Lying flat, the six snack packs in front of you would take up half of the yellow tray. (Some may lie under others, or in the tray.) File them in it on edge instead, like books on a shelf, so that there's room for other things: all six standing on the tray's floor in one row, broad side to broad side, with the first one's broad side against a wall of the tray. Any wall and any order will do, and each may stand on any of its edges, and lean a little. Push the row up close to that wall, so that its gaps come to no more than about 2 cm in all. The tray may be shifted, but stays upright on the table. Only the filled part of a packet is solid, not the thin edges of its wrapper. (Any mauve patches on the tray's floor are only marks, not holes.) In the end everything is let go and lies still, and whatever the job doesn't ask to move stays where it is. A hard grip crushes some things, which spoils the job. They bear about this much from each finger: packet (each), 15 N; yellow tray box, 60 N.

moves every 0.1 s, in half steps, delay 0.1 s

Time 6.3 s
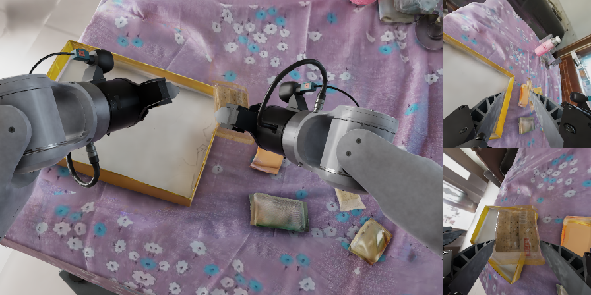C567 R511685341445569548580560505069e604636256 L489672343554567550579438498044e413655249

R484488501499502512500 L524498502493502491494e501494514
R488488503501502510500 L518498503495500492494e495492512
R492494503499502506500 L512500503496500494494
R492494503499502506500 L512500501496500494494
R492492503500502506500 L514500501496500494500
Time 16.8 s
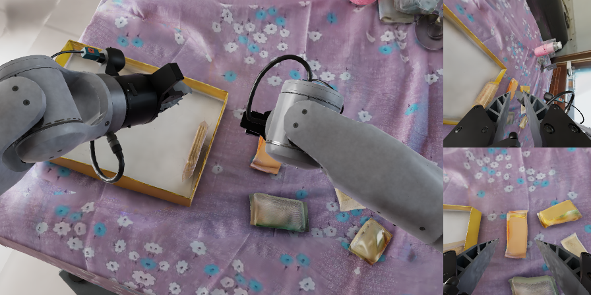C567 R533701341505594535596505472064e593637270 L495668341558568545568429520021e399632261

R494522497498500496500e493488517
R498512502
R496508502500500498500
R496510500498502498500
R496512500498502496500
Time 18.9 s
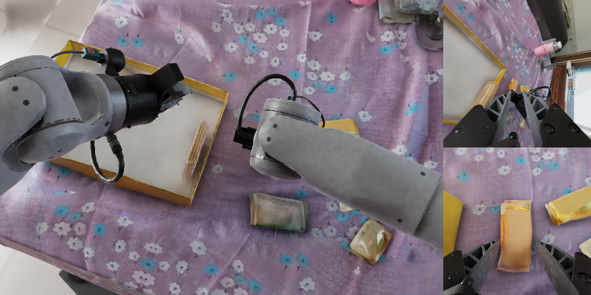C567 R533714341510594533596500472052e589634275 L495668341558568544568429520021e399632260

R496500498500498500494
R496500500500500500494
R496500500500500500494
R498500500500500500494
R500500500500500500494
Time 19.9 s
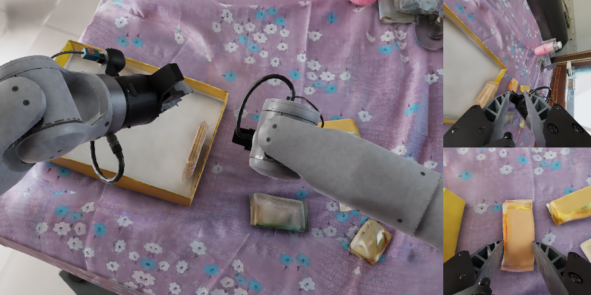C567 R532714340509594533596500473042e589634275 L495668341558568544568429520025e399632260

R494440504500488520500 L504504502
R491440507500486524500 L504504502
R481446508502482528500 L504506502
R474454504502482530500 L504508502
R474458504500482530500 L504508502
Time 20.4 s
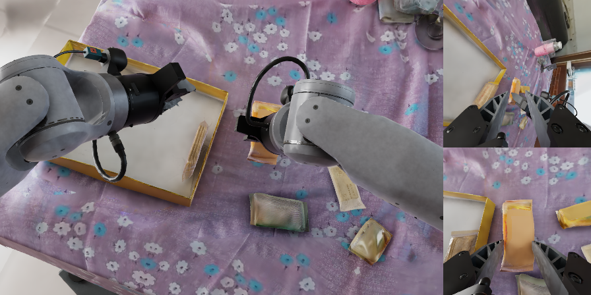C567 R527701340484593532597521488042e598628271 L496669342558568545567429520030e400633261

R470460504500482528500 L504508502
R470460506500482528500 L506508501
R468460507500482530500 L506506501
R470460506500482530500 L506506501
R472464504500482528500 L504506502
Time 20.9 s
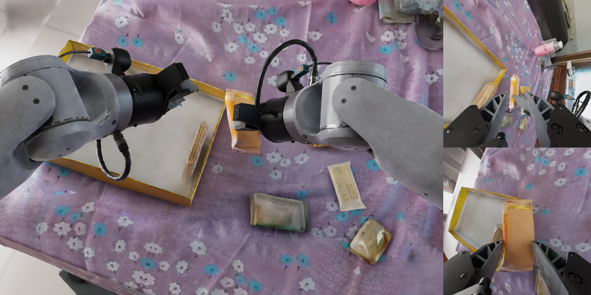C567 R517692340456586527589545504042e601626269 L497670342558568544567429520030e401634262

R476470504500486524500 L504506502
R484478505499490518500 L502506502
R486482503499492514500 L502504500
R484484501499492512500 L502504500
R486486501499492512500e499490508 L502504500
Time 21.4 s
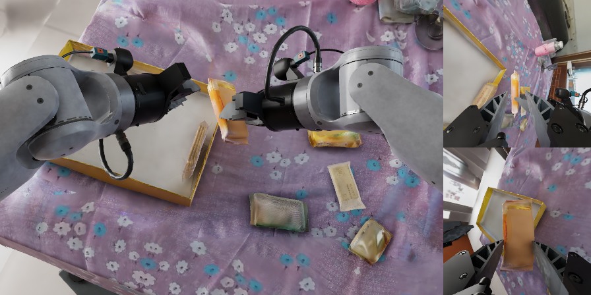C567 R511684341436574519577562515042e602626268 L498671343558568545567429520030e401634262

R488488501499494510500e499488508 L502504500
R494490502500494506500 L502504500
R494492502500496506500
R492492503500496506500
R490490501501496508500 L502502502
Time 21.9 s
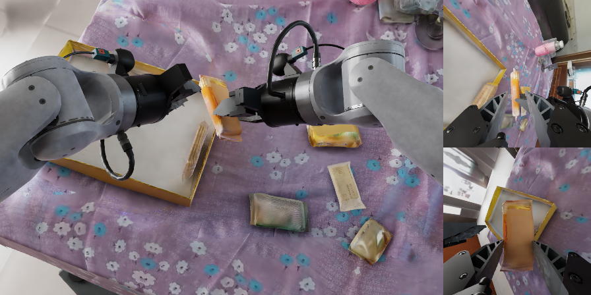C567 R508682341429569515571568519042e601625270 L498671343558568544568429520030e402634262

R490490501501496508500
R496496500e500488506
Re500488506
R502496504
R502496504
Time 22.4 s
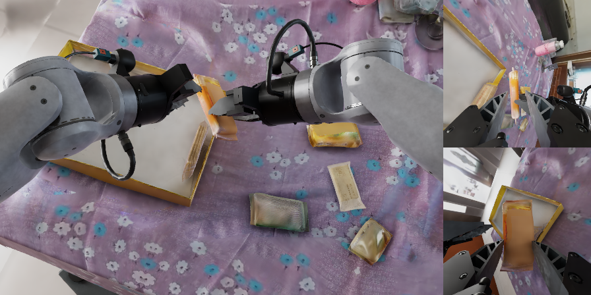C567 R506681341426566513568571521042e601624271 L498671343558568544567429520030e402634262

hold
hold
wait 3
L506508505500500502495
L515516511500500502495
L525526514500500500494
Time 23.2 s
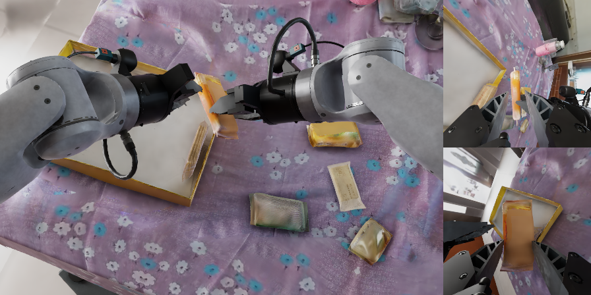C567 R506680341426566514568571521042e601623271 L499673344558568545568430520027e403635263

L530532520
L523526512
Re502484506 L515516507
Re502484506 L504506504500500500495
L502502500500500500495
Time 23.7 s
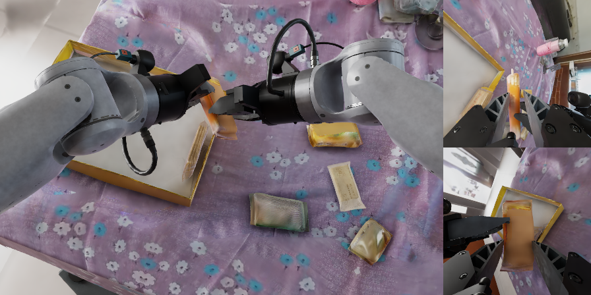C567 R506680341426566514567571520042e601622271 L504678347558568545568429520023e408638266

L500500500500500500494
R500502496 L500500500500500500494
R500502498 L500500498500500500494
L500500498500500500495
L500500500500500500495
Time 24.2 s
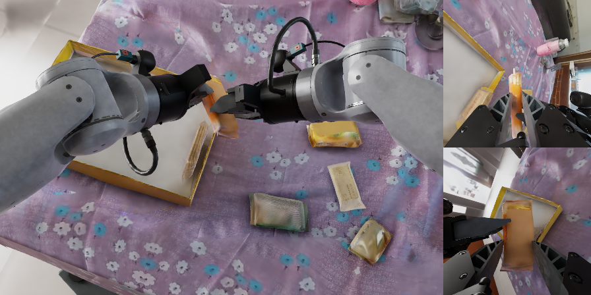C567 R507680341427566514568571521042e601622271 L504678347558568545568429520015e408638266

hold
L500498500500500500507
hold
R500500498500500500517
R500500498500500500517
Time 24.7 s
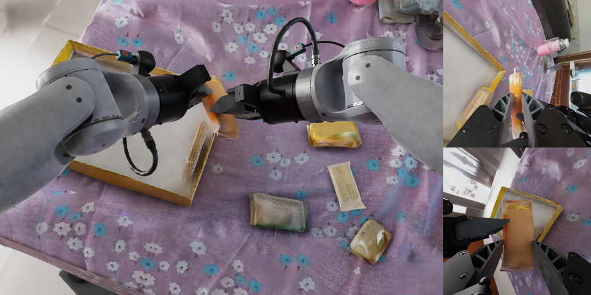C567 R506680341426566514568571521045e601621271 L504678347557569545568430521013e408638266

R512490499500500500510
R522482498
R534474493504496498500 L498500500500502502500
R541470489506492496500
R541484483511484491508e521468484 L494504499499506510500
